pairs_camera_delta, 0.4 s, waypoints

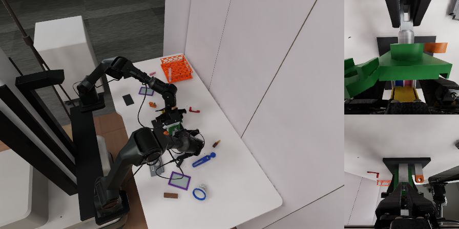R 29 93 1037, -29 -15 95, -93 30 -23, 11. L -1 56 1125, 5 71 70, -93 29 -23, 66. Camera 959, 0 -63 -78

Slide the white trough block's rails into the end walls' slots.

R: position x=+0 y=+1 z=+0 grip=+15 | L: position x=+4 y=-1 z=+1 rotation rx=-0.5 ry=+0.5 rz=-1.1 grip=+8
